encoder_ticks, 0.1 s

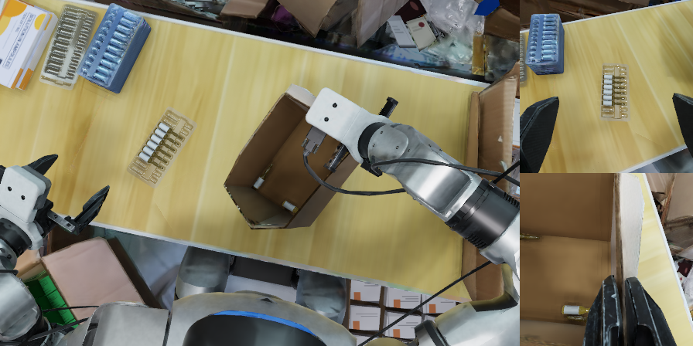R joints -100 -64 86 -17 81 47 10, 306 -59 193, 32 40 -86, 92 -35 18, 3. L joints 22 40 72 -48 -18 73 -82, 162 280 215, 76 -33 -57, -36 -93 6, 82. Camera 154 24 866, 9 1 -100, 18 -98 0
915,1322,3026,1859,2974,2585,2164,3,2303,2499,2872,1503,1848,2881,1118,82

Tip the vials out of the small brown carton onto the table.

915,1323,3025,1857,2974,2585,2156,0,2303,2499,2872,1503,1848,2881,1118,82
